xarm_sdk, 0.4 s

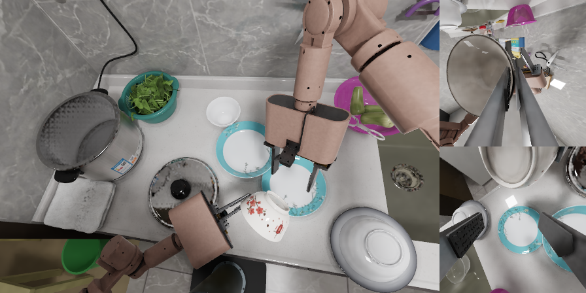R 396 -200 182, -47 -3 -88, 44 86 -27, 81. L 331 -100 168, 58 -79 18, 78 61 14, 6. Camera 244 -120 684, 38 19 -91, 15 -98 -14
right.set_servo_cartesian([395.9, -200.2, 182.4, -163.2, -23.2, 146.1])
right.set_gripper_position(845)
left.set_servo_cartesian([330.9, -100.3, 168.4, 38.5, 76.6, -14.5])
left.set_gripper_position(61)

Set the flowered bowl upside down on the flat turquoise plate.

right.set_servo_cartesian([355.4, -184.7, 208.5, -154.0, -53.3, 111.4])
right.set_gripper_position(850)
left.set_servo_cartesian([331.0, -101.7, 170.7, 37.4, 76.6, -15.5])
left.set_gripper_position(0)
